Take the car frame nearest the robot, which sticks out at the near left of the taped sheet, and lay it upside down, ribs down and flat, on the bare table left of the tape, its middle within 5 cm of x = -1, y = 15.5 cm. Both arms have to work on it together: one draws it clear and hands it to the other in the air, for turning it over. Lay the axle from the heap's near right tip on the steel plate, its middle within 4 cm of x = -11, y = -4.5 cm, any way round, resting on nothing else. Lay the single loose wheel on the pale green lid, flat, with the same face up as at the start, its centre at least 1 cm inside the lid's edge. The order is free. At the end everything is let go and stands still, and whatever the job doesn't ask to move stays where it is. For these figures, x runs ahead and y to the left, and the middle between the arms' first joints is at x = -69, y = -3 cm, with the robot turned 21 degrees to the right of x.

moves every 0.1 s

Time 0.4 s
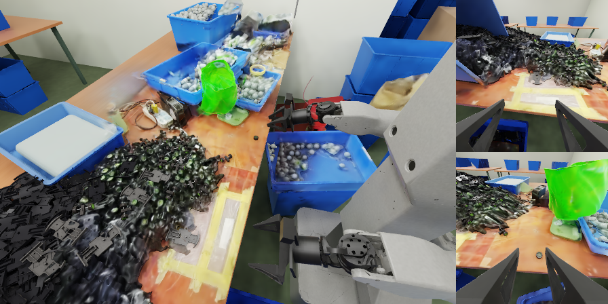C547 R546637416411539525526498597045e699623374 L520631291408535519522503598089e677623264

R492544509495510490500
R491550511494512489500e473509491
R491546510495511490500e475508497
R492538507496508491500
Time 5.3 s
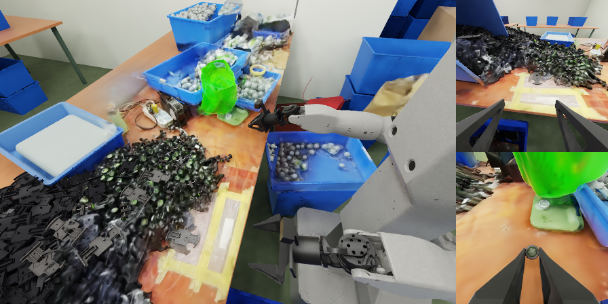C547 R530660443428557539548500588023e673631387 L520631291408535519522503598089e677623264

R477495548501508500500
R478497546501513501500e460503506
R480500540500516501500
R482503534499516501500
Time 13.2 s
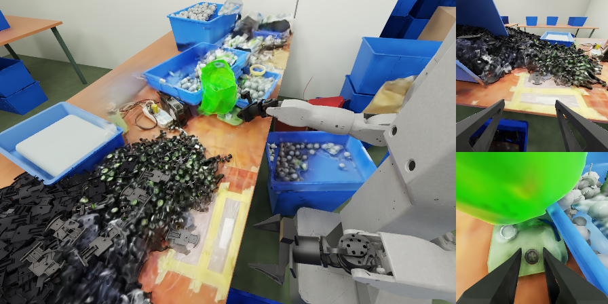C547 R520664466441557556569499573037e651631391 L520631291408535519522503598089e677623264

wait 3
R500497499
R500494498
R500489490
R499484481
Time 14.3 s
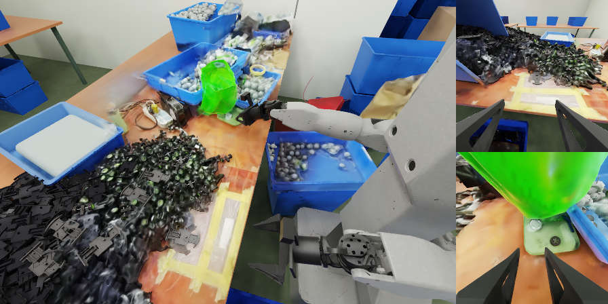C547 R518656446436558551563501578046e655632385 L520631291408535519522503598089e677623264

R496501459500481497507e522499525
R495502465501477497500e523497542
R495504468502473496500
R495504469502473496500
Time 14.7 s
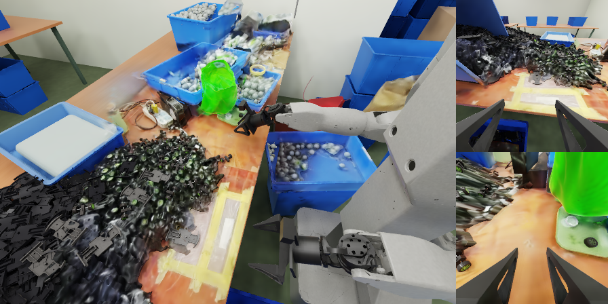C547 R514657429425560527534500594049e662630397 L520631291408535519522503598089e677623264

R494503469502474497500
R492503466502473497500
R491503466502473497500
R488499471502474497500
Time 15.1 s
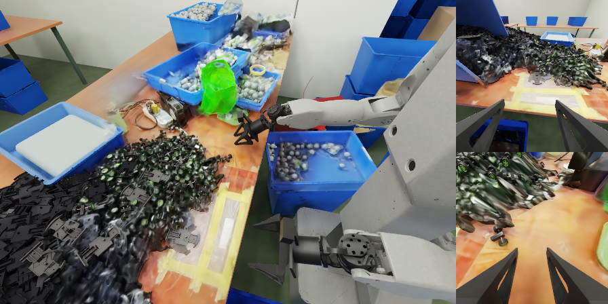C547 R512659410423563495494500600049e662626416 L520631291408535519522503598089e677623264

R488500472502475497500
R488500472502475498500
R488500474502477499500e471481540
R488499478502479499500e470481533
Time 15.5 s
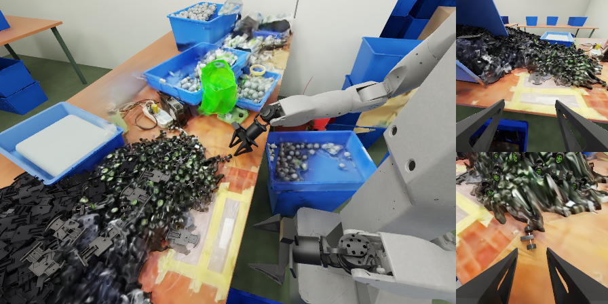C547 R509661394432566469459501591049e653620430 L520631291408535519522503598089e677623264

R490497489502486499500
R491496496502492500500
R494498499501496501500
hold
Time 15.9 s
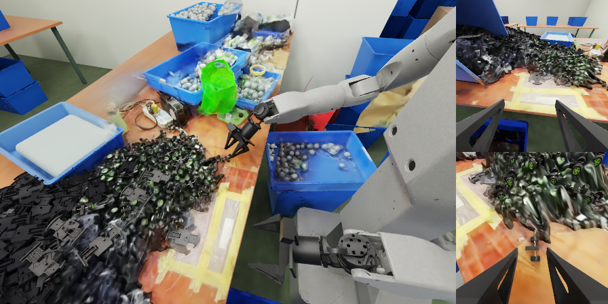C547 R505659392435566462449500586049e646617435 L520631291408535519522503598089e677623264

R501502502
R502502501
R502502502
R501502501
hold
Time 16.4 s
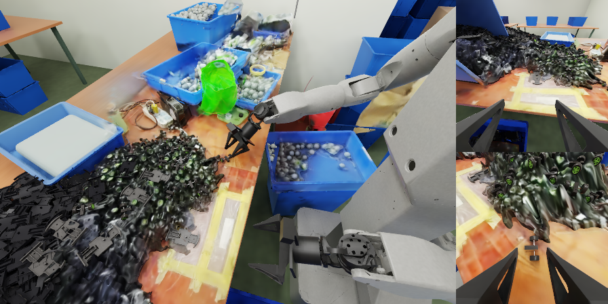C547 R505659392435566462449500586049e646617435 L520631291408535519522503598089e677623264

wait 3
R497505498
R494509496500499500500
R491514495
R490515493500498501500
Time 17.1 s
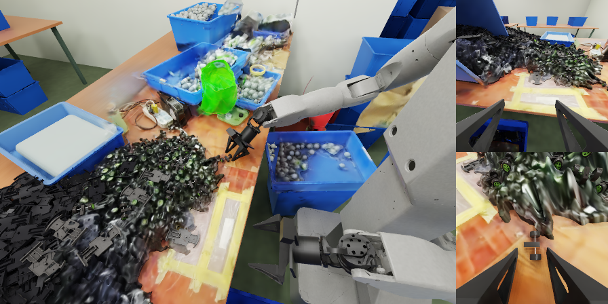C547 R505666392437568462448500586049e645617434 L520631291408535519522503598089e677623264

R491509494
R494506497
R497502498
R497499500
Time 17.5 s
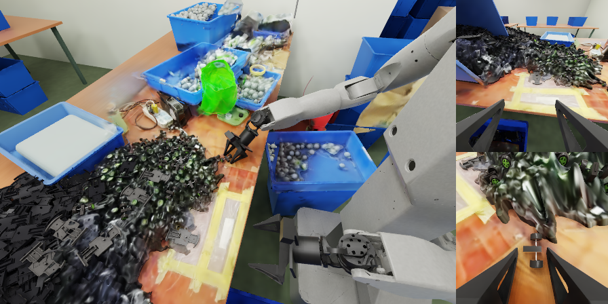C547 R504668391437567461447500585049e644618433 L520631291408535519522503598089e677623264

R498499499500501500474
R498500499500501500474
R497499499500501500487
R498499499500500500494
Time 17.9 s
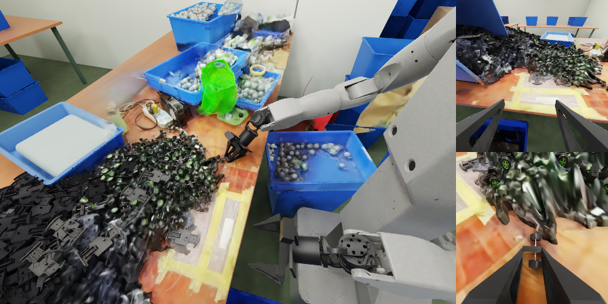C547 R503668391437567461447500585031e644618433 L520631291408535519522503598089e677623264

R499499500500500500494
R499499500500500500494
R502490500500500500504
R504480499
R507475498
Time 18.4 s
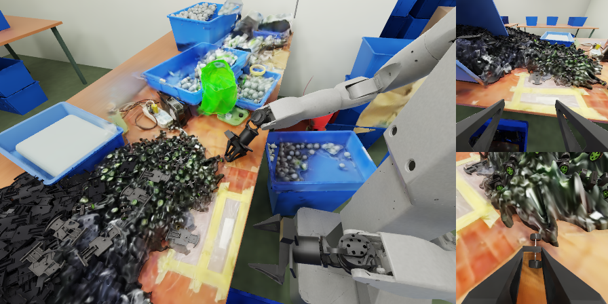C547 R504664389437567461447500585031e644618433 L520631291408535519522503598089e677623264

R507474501
R506487504
R505499501
R503502500
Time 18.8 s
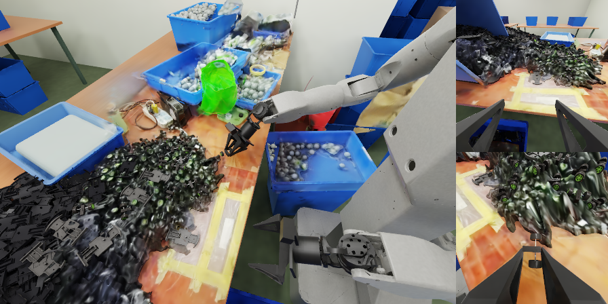C547 R504657390436566461447499585031e645617435 L520631291408535519522503598089e677623264

R503502500
R503502500
R503502500
R502501501
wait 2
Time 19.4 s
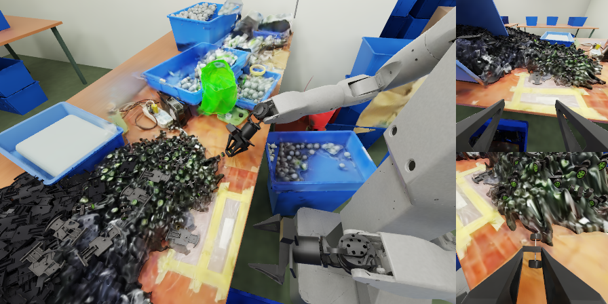C547 R505658390436567461447499585031e645617435 L520631291408535519522503598089e677623264

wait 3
R501500493500498500500
R501499487500496500500
R502497472500491501500
R502495460500488501500
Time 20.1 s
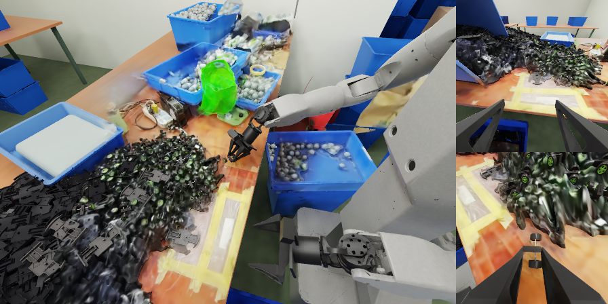C547 R508661383441568457441500581031e644616435 L520631291408535519522503598089e677623264

R501491450500485501500
R500487443499482502500
R497487439499481502500
R495490439499482502500
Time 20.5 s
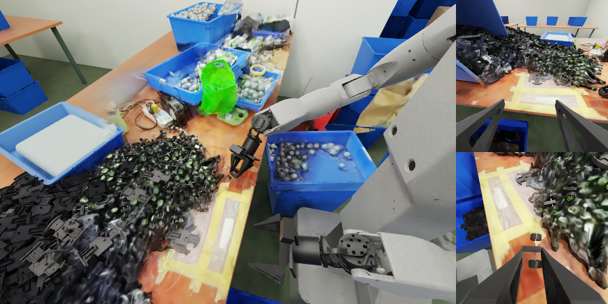C547 R510659363452568445425501566031e637616434 L520631291408535519522503598089e677623264

R490495440499483502500
R488499441499483502500
R485502439499483502500
R483502438499483502500
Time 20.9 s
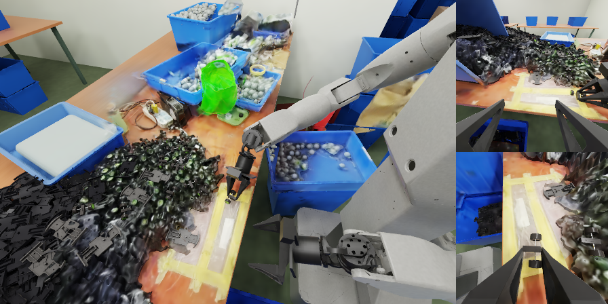C547 R508662338469568433410501543031e621615425 L520631291408535519522503598089e677623264

R483501444499485502500
R485499450499486502500
R489499464499490502500
R490498477500494501500
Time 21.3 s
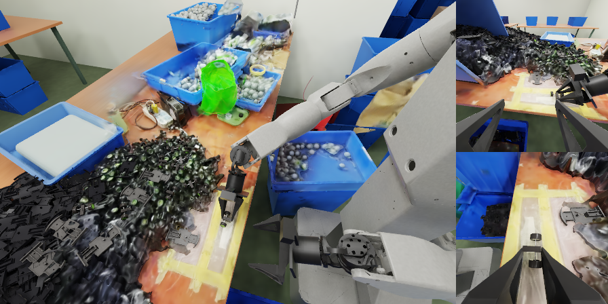C547 R504663320479567428404500528031e608613415 L520631291408535519522503598089e677623264

R496498487500496501500
R497498497
R499498500
Re501502496
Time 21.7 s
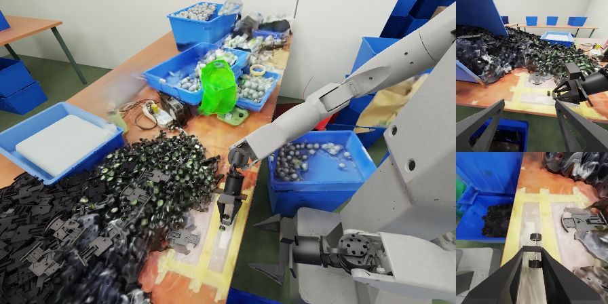C547 R503663318480567428404500526031e606613413 L520631291408535519522503598089e677623264

hold
R499498498
hold
hold
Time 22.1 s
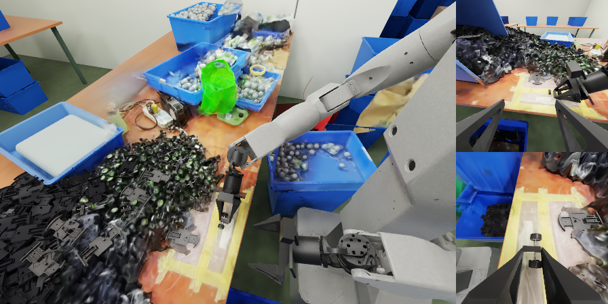C547 R502662319480567428403499526031e606613413 L520631291408535519522503598089e677623264

hold
hold
R501502495
R502504492
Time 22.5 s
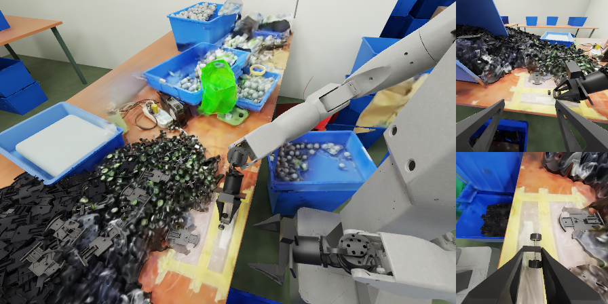C547 R502663319480567428403499526031e606613412 L520631291408535519522503598089e677623264

R503506487
R503507484
R503509485500500499500
R503509488
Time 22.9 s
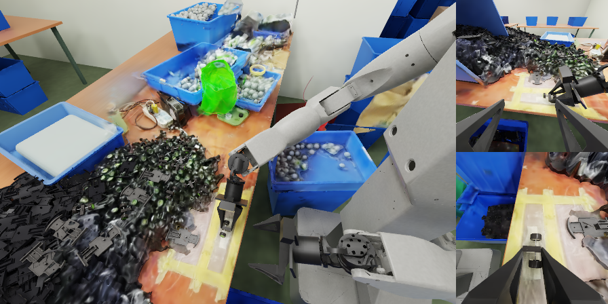C547 R504665313481567428403500525031e606614408 L520631291408535519522503598089e677623264

R500507495
R499506499
R499504501
R499502501
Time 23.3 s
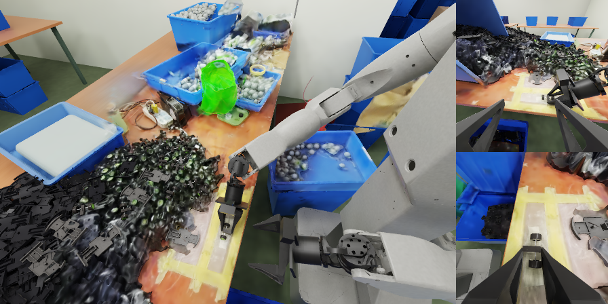C547 R504667312482567428403500525031e606614407 L520631291408535519522503598089e677623264

R499500500500501500517
R499500500500501500517
R500500500500500500512
hold
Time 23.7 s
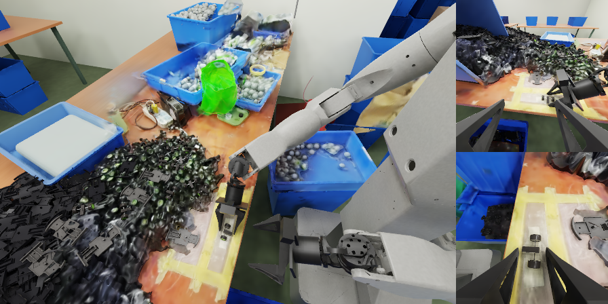C547 R504667312481567428403500525047e606615407 L520631291408535519522503598089e677623264

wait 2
R500496502
R500492503
R501483506500503497500
R501474507499506493500
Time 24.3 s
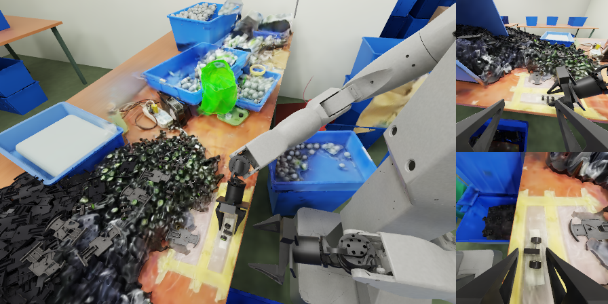C547 R504663312481567428404503528047e607615407 L520631291408535519522503598089e676623264

R499470511496514486500 L494504502500500499475
R500470512495520479500 L489507505500500497475
R503471509493523474500 L476516510499500494487e469512501
R505472505492525472500 L465519515499501492500e455516504
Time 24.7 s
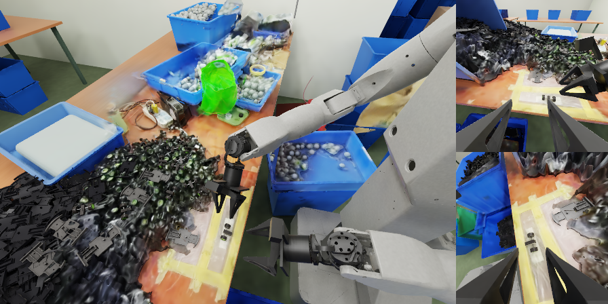C547 R502651319480568429422532553047e609616408 L515637294411541519522502598062e670625266

R506471498490525472500 L455524518499501490500
R506468505490526469500e475466556 L450524517498500490500
R496461519483530470525e490476551 L448526520498501489500
R492458528476534470525e507488544 L447528523499501488500e432510515
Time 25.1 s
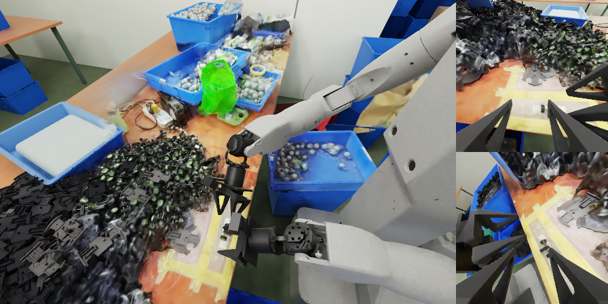C547 R502644316477562425439551561064e609615412 L498647300418554518523501597062e649630270

R497462523463532477514e527499540 L448530520499501489500e435506515
R501463516451531485500e544511529 L450532519499501490500e438503515
R505467510443528493500e557522513 L461532516499501492500e452500512
R502482515446527500500e562529493 L471527511500500495500e466499508
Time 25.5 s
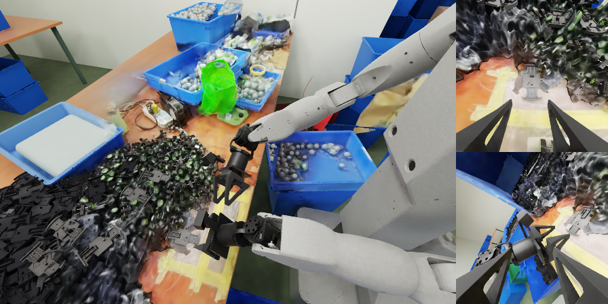C547 R500628318459524412459581541072e617617417 L482658306425563518523500597062e630632274

R502491515453523505500e555529476 L484517505
R501493511458521507500e545527464 L493512503
R502496504469515505500e530520464 L498507501
R503498496481508503500 L499503500
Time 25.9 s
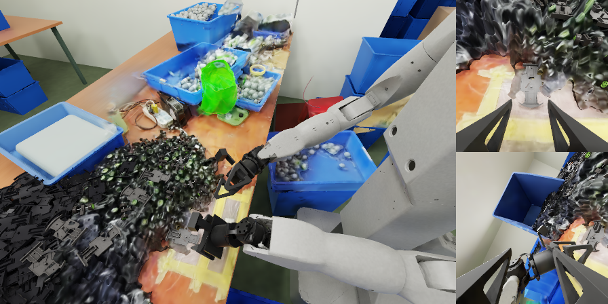C547 R500628323439480423458590510072e632625409 L479663307426565518523499597062e626631275

R503500495493502501500
R497494501497501501500
R496495504
R498497503
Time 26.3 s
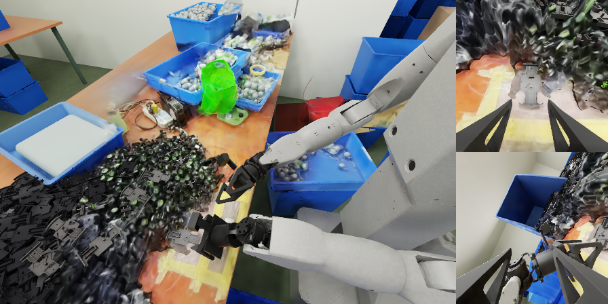C547 R501627321439476424458591506072e633626405 L479663307426565518523499597062e626631275

R499498501
R499498502
R499499501
hold
hold
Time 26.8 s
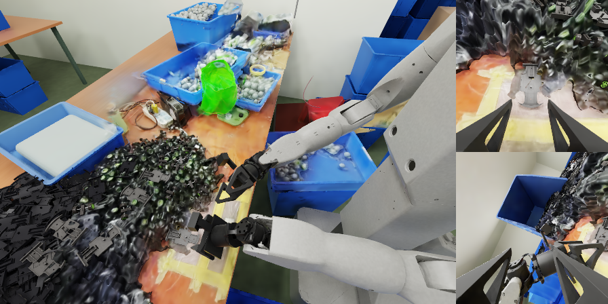C547 R500626321439476424458590505072e633626405 L479663307426565518523499597062e626631275

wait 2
L501503501
L501505503
L501506503499500500500
L501507501
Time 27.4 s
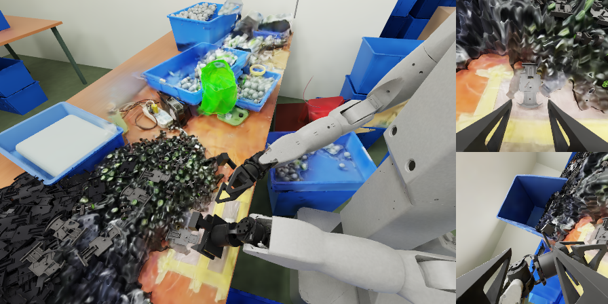C547 R500626321439476425458590505072e633626406 L479664307425564518523500597062e626631275

L501507501
L500507500
L500507499
L500507499
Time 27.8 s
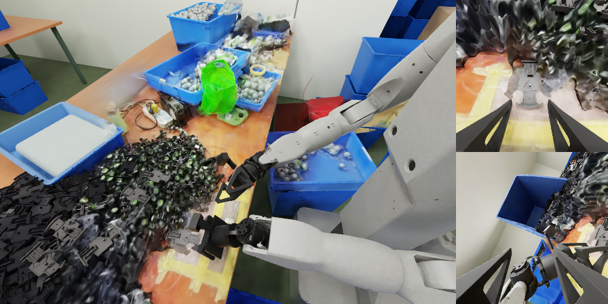C547 R500626321439476425458590505072e633626406 L479666307425564518523500597062e626631275

L500506500
L500506500e499500494
L500506500e499500493
L501506501
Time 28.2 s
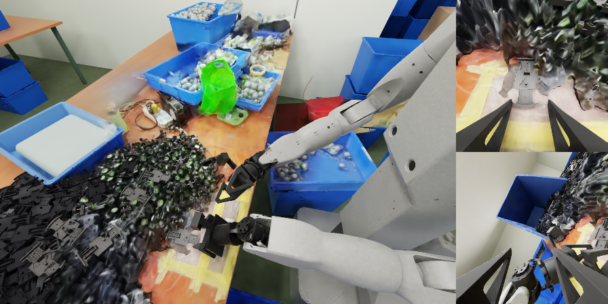C547 R500626321439476425458590505072e633626406 L480668309425564518523500597062e626631275

L500500500
hold
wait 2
L498501496
L495501493
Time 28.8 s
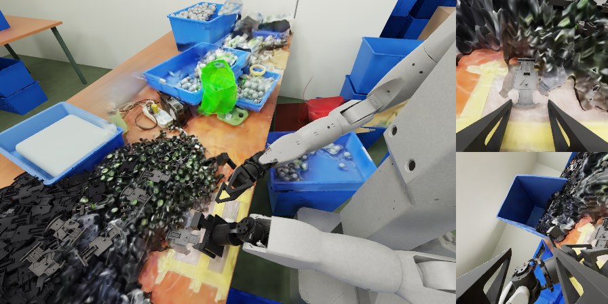C547 R500626321439476425458590505072e633626406 L480668309425564518524500597062e626631275

L496501494500500501470
L497501495500500501470
L499501498500500500483
L499500499500500500490
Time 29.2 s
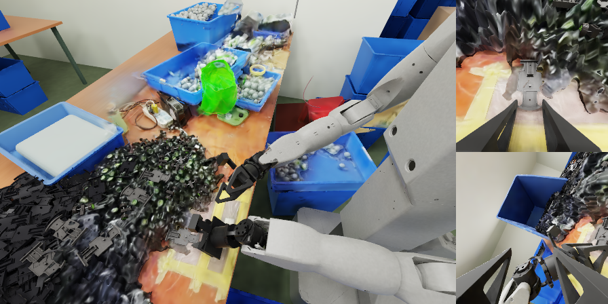C547 R500626321439476425458590505072e633626406 L478668308425564518523501597043e626631274

L500501499500500500490
L500501500500500500490
L502500499
L505499498
L510494498
L516490496
L519482495502500501490
L519476494503501502490
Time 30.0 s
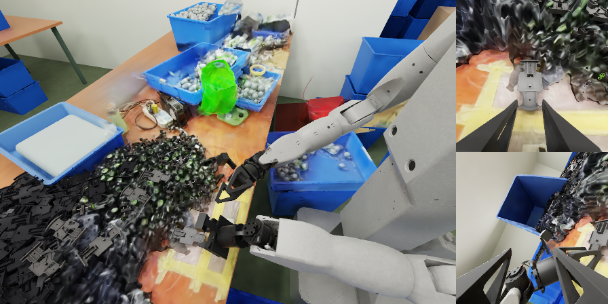C547 R500626321439476425458590505072e633626406 L484663307425563519524499597043e631632272

L518471495509502507490
L516469494515503511490
L515472493522504516490
L514475494527506519490
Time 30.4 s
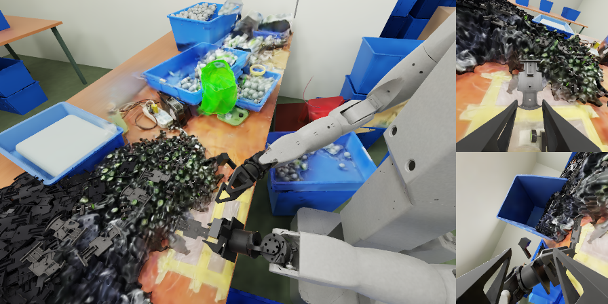C547 R500626321439476425458590505072e633626406 L489649306417540539532478592043e642631268

L514477494529506520490e525497492
L514479494529506520490
R499499498 L512481495530506515490
R497498497 L511482495531505510490
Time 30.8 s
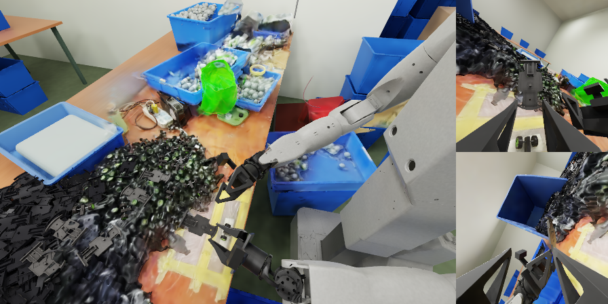C547 R500626321439476425457590505072e632626405 L495640303417497555549451572043e648631267

R493496492 L508480497532506502490
R490495487 L507481499534507497490
R488493483 L506481500534509493490
R487492479 L506481498535509491490e499500510
